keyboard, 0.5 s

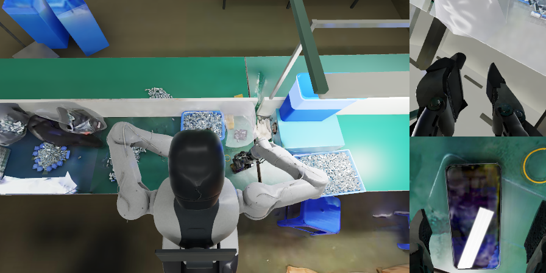R 230 1256 308, -45 88 -18, -37 0 93, 97. L 31 1077 472, 59 44 68, -80 46 39, 19. Camera 1319, 0 93 37, 100 0 0

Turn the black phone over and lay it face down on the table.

R> d13 f28 i2 q1 l5 x1
